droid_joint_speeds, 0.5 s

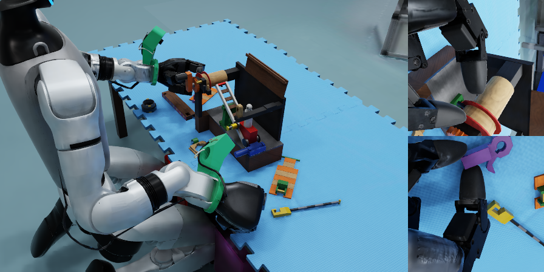R joints 9 -28 9 -8 -22 48 -11, 268 -233 22, 24 39 -89, 85 -53 0, 10, tips 8 78 123, 5 97 116, -42 46 51. L joints -20 31 -27 32 -51 -4 -11, 357 94 143, 8 -98 20, -100 -7 4, 19, tips -4 -75 127, -5 -101 122, -46 -48 60. Camera -94 -681 655, 41 67 -62, 85 -53 0

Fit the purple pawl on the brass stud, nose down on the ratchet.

[0.00, 0.01, 0.00, 0.03, 0.00, -0.03, -0.01, 1.00, 0.000, 0.000, 0.000, 0.000, 0.000, 0.000, 0.000, 0.000, 0.000, 0.00, 0.00, 0.00, 0.00, 0.00, 0.00, 0.00, 0.74, 0.000, 0.000, 0.000, 0.000, 0.000, 0.000, 0.000, 0.000, 0.000]
